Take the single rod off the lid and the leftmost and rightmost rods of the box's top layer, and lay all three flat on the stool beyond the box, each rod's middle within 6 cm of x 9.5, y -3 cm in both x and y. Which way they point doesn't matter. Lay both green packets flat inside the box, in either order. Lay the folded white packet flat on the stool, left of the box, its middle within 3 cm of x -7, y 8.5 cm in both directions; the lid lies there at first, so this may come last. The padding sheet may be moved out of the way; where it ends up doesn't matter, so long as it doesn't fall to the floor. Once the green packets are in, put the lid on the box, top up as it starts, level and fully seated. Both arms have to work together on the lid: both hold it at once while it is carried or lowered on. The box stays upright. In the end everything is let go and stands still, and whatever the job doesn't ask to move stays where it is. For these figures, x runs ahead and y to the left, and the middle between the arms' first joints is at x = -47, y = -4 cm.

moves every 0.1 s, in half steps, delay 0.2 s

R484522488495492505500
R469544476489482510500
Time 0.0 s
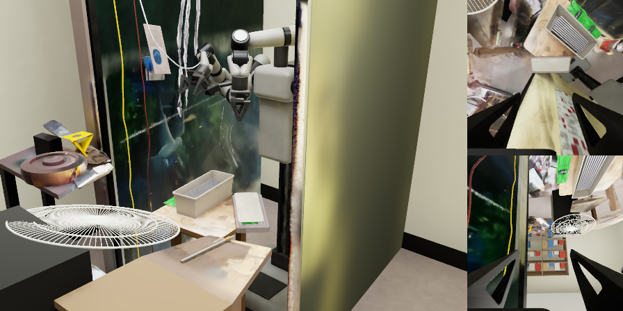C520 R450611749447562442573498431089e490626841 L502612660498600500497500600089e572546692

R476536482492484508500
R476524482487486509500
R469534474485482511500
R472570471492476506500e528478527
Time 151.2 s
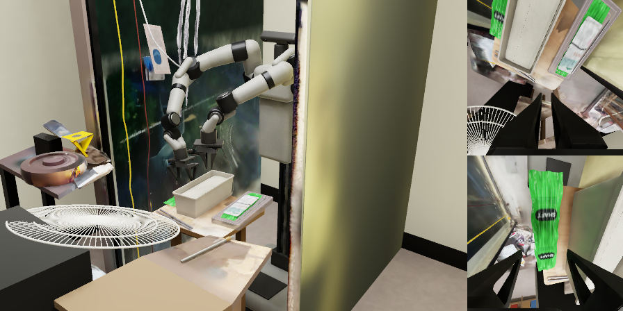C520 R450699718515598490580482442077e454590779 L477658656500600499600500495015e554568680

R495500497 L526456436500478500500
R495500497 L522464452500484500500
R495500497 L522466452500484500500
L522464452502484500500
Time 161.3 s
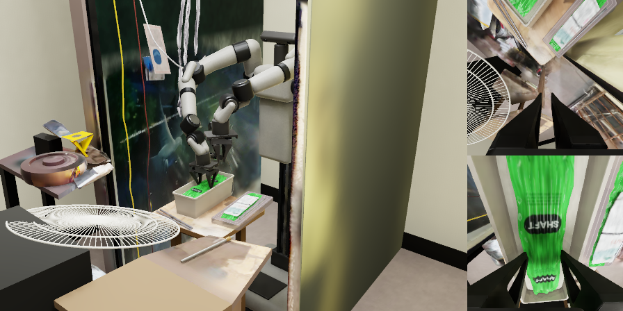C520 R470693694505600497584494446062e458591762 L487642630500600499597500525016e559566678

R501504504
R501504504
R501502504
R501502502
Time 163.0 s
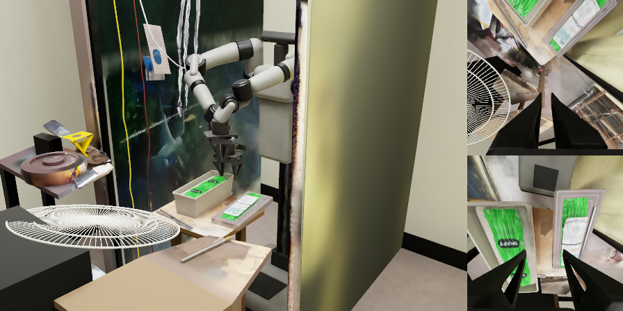C520 R497683696502600498585497447063e460585761 L487642630500600499597500525016e559566678

R562502507
R553502509
R531504509
R525502508
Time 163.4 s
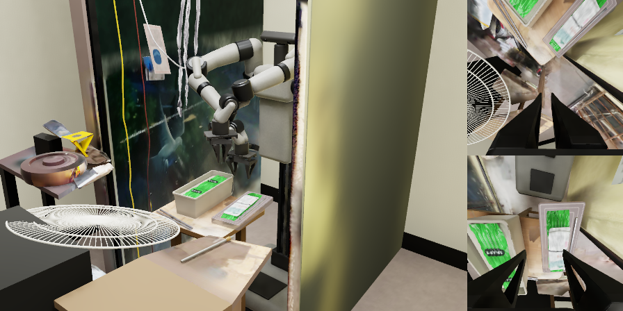C520 R509683696501600498585498447063e461586758 L487642630500600499597500525016e559566678

R525502508503500503500
R529502509
R527502508
R520502509
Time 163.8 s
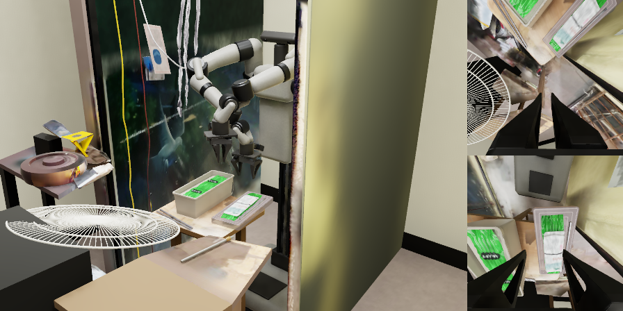C520 R513683696501600498585499447063e462587756 L487642630500600499597500525016e559566678

R520502509
R522502510
R521502507
R515502508
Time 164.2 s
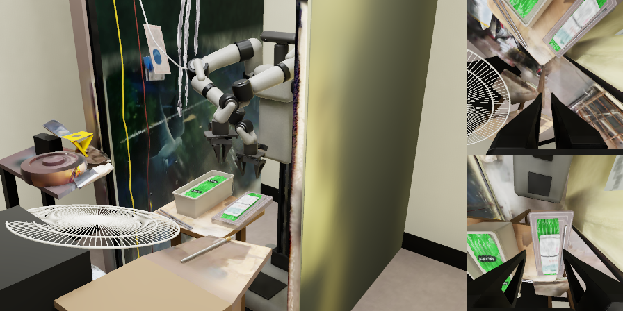C520 R516684696500600498585499447063e462588755 L487642630500600499597500525016e559566678

R509502506
R504502507
R502502507
R502502507
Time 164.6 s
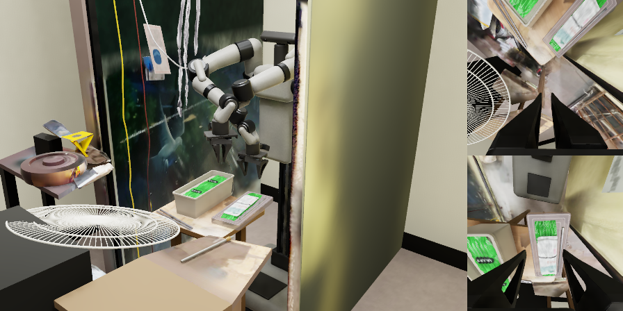C520 R517684697500600499585499447063e463588754 L487642630500600499597500525016e559566678

R502502507
R505500505
R503500503
hold
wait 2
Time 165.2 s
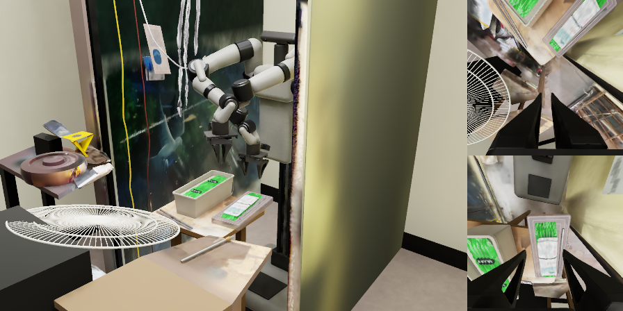C520 R518684697500600499585499447063e463590754 L487642630500600499597500525016e559566678

R505530503500496500507
R511558507500492500507
R509550506500494500500
R505538497
R501538488496498499500
R500544492
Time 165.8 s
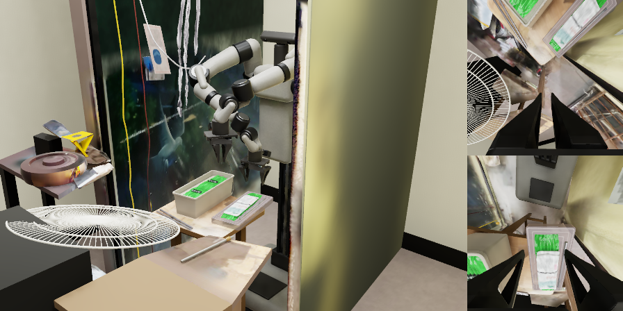C520 R520693700500600501587501451069e464595752 L487642630500600499597500525016e559566678

R502538500
R501528494
R498522491
R497520495
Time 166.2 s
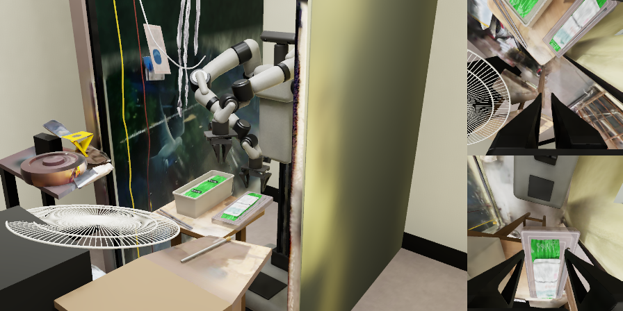C520 R520700700500600501587500451069e465599750 L487642630500600499597500525016e559566678

R499516496
R498514493
R496516493
R496516493
